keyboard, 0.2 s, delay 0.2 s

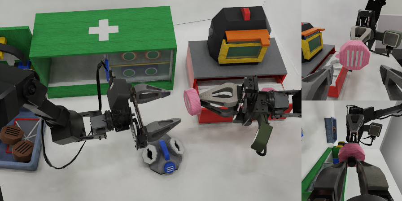R 118 613 410, -100 3 7, -3 -100 -5, 17. L 43 614 388, 97 2 26, 26 1 -97, 68. Camera 826, 0 83 55, 100 0 0

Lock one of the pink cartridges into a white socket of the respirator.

R> a1 r2 s1 i2 l1 x17
